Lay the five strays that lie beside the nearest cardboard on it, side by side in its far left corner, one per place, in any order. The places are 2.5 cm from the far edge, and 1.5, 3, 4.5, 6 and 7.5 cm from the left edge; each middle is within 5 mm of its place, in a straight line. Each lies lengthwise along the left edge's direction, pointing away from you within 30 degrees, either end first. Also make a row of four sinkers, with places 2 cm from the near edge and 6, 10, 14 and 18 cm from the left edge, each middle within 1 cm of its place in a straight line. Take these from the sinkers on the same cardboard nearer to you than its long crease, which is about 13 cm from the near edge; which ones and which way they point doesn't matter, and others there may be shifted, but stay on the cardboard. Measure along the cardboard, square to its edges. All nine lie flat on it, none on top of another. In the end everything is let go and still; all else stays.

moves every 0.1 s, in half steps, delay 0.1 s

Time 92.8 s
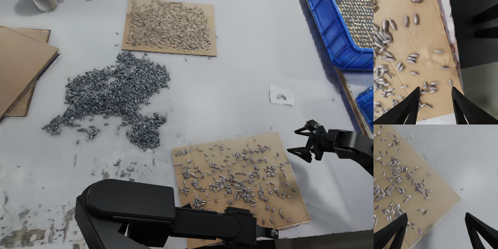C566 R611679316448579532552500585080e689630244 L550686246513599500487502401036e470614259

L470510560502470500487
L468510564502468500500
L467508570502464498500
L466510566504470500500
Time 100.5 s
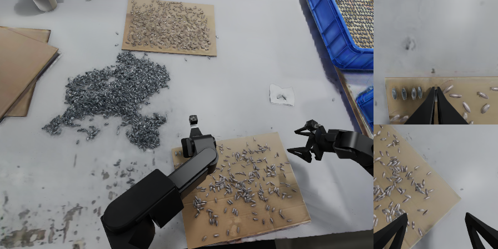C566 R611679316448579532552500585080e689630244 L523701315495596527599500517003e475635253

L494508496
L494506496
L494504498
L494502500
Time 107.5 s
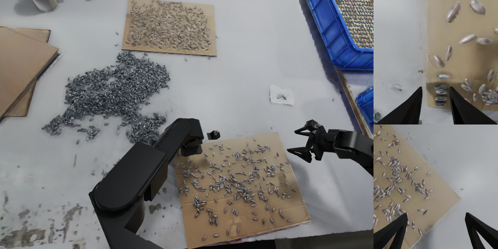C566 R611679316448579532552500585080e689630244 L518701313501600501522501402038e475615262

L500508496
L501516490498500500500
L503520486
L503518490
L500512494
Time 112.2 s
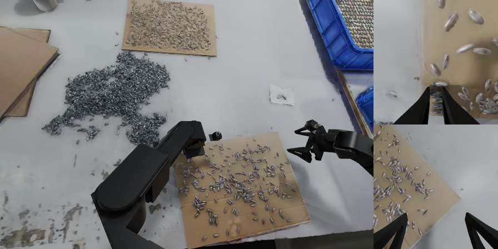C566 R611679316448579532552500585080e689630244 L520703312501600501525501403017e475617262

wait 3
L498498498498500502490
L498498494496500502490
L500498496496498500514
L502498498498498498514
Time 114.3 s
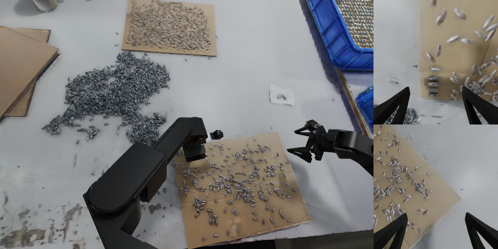C566 R611679316448579532552500585080e689630244 L519695310500600497525497403081e473613262

L503478508504500496511
L501486508
L499488508
L499488508
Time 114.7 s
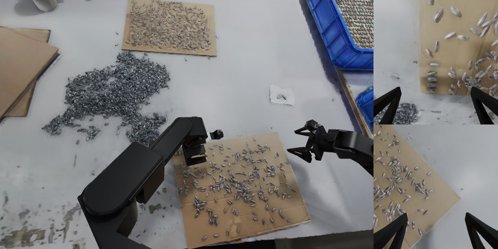C566 R611679316448579532552500585080e689630244 L519693309500600498524498403098e471611261

L499488508
L498490506
L498492504
L498496502
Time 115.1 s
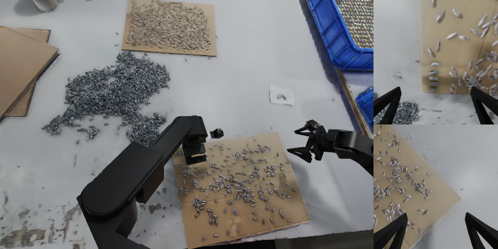C566 R611679316448579532552500585080e689630244 L519692310500600499525499403098e471611261

hold
hold
hold
hold
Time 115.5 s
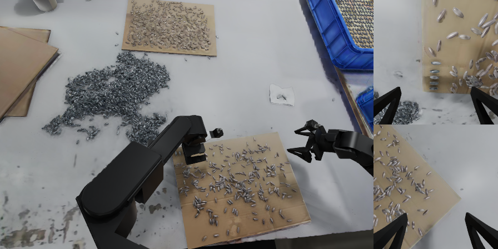C566 R611679316448579532552500585080e689630244 L518691310500600499525499403098e470611261

hold
hold
hold
hold
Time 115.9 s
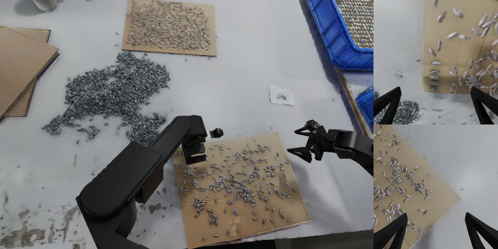C566 R611679316448579532552500585080e689630244 L519691310500600499525499403098e470611261

hold
hold
hold
hold
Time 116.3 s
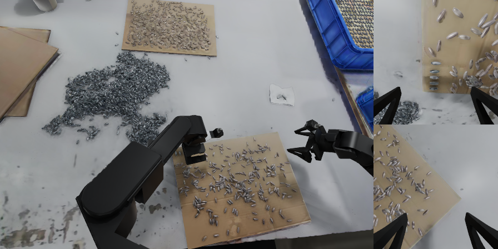C566 R611679316448579532552500585080e689630244 L519691310500600499525499403098e470611261

done
